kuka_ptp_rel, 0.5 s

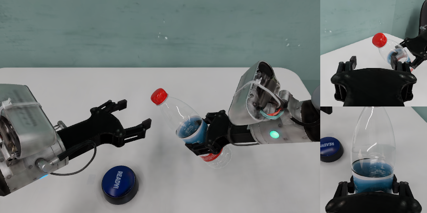R joints 84 56 -105 -111 68 26 0, 442 -54 129, 43 59 -68, 87 -48 12, 57. L joints 3 32 12 -117 -13 19 -31, 443 81 199, 64 -72 -27, -74 -67 1, 66. Camera 180 25 501, 68 0 -73, -4 -100 -4

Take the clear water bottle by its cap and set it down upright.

R: PTP_REL {A1 -10.86, A2 -2.03, A3 1.14, A4 2.90, A5 -2.80, A6 -23.04, A7 -9.14}
R: GRIP(41.1)
L: PTP_REL {A1 0.33, A2 -3.20, A3 -1.42, A4 -0.63, A5 -1.43, A6 -4.52, A7 1.98}
L: GRIP(66.6)
